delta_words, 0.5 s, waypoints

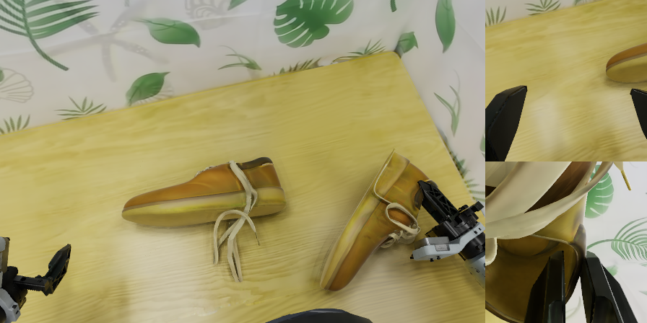R 305 647 240, -57 -4 82, 12 -99 3, 9. L -281 549 117, 10 59 80, 99 0 -12, 81. Camera 731, 0 91 41, 100 0 0

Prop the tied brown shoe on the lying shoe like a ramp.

R up 7 away 3 tipaway 2 tipleft 1 close 9 L right 0 tipaway 0 open 1
